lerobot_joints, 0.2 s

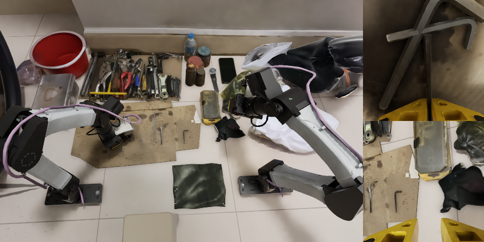R joints 28 57 60 -58 0 36, 224 -240 224, 49 27 -83, -5 -94 -33, 18. L joints -31 92 45 -43 0 28, 206 237 16, 0 0 -100, -86 -51 0, 4. Camera -180 -24 863, 49 -3 -87, -5 -100 1
{"right_j1.pos": 28.0, "right_j2.pos": 57.3, "right_j3.pos": 59.6, "right_j4.pos": -58.0, "right_j5.pos": -0.3, "right_j6.pos": 36.0, "right_grip.pos": 19, "left_j1.pos": -30.9, "left_j2.pos": 91.9, "left_j3.pos": 44.8, "left_j4.pos": -42.7, "left_j5.pos": 0.0, "left_j6.pos": 28.3, "left_grip.pos": 4}

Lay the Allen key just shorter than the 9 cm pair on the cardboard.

{"right_j1.pos": 25.9, "right_j2.pos": 54.9, "right_j3.pos": 53.8, "right_j4.pos": -49.6, "right_j5.pos": -9.1, "right_j6.pos": 39.3, "right_grip.pos": 24, "left_j1.pos": -31.1, "left_j2.pos": 82.0, "left_j3.pos": 44.4, "left_j4.pos": -42.6, "left_j5.pos": 0.0, "left_j6.pos": 28.9, "left_grip.pos": 1}
